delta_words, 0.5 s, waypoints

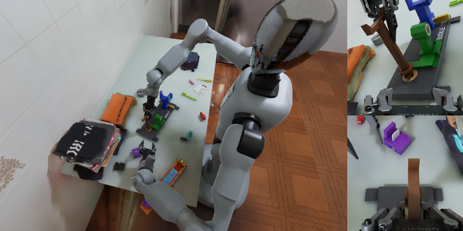R -179 909 591, -25 87 -43, -87 0 49, 22. L -162 941 445, -8 43 90, 90 42 -13, 61. Camera 1041, 0 82 57, 100 0 0

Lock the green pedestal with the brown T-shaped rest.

R right 1 down 6 near 3 tipaway 0 close 22 L right 0 tipaway 0 open 1
